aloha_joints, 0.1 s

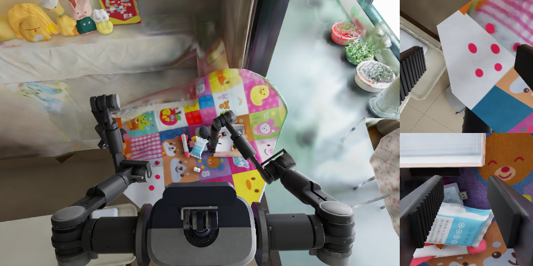R joints -49 100 59 -57 12 90 124, 541 -59 94, 11 5 -99, -99 5 -10, 40. L joints -130 -104 90 -102 24 145 -33, 457 430 312, -6 6 -100, 67 -73 -8, 74. Camera -98 -9 1417, 49 1 -87, -1 -100 -2
[-2.276, -1.812, 1.568, -1.783, 0.413, 2.533, -0.572, 0.99, -0.860, 1.739, 1.032, -1.003, 0.215, 1.579, 2.169, 0.53]

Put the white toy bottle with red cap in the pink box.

[-2.276, -1.812, 1.568, -1.783, 0.413, 2.533, -0.572, 0.99, -0.920, 1.842, 1.013, -0.976, 0.142, 1.596, 2.368, 0.56]
